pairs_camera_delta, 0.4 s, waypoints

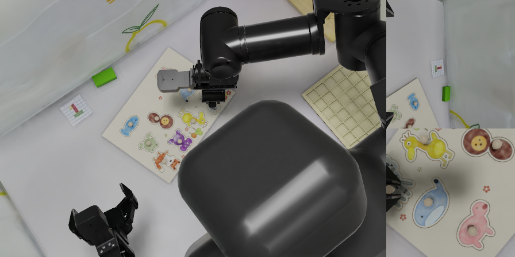R 47 -88 1243, 0 15 99, -2 -99 15, 11. L -207 143 1043, -36 -62 69, 88 -47 4, 107. Camera 1236, 0 -16 -99

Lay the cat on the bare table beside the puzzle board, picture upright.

R: position x=+1 y=-2 z=-11 rotation rx=-0.2 ry=+0.0 rz=-0.1 grip=-11
